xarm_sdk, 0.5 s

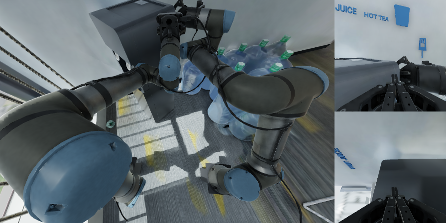R 742 51 861, 37 93 -3, -1 -3 -100, 0. L 642 20 873, 99 1 14, 1 -100 3, 0. Camera 53 -8 1061, 48 7 -87, 7 -100 -4
right.set_servo_cartesian([741.7, 50.7, 860.6, -91.6, -0.3, -21.5])
right.set_gripper_position(0)
left.set_servo_cartesian([641.7, 19.6, 872.6, 13.0, -82.0, 167.5])
left.set_gripper_position(1)

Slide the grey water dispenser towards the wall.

right.set_servo_cartesian([760.8, 58.1, 860.6, -91.7, -0.2, -18.1])
left.set_servo_cartesian([667.8, 22.1, 870.9, 16.8, -84.4, 168.9])
